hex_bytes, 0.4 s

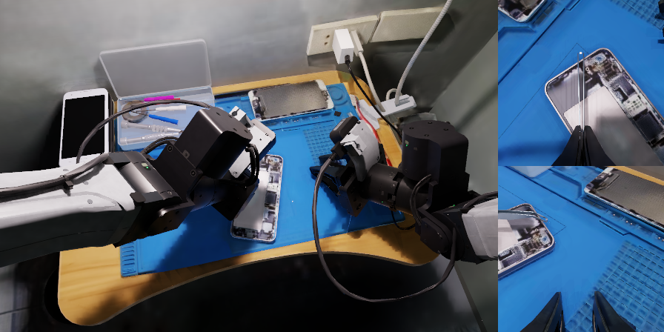R 136 524 258, -65 55 53, 64 1 77, 24. L 1 513 235, 40 79 47, 76 0 -65, 3. Camera 548, 2 90 44, 100 -3 0

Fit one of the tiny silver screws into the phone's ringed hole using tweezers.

800800800800800800C148188187D27FF822807FFF
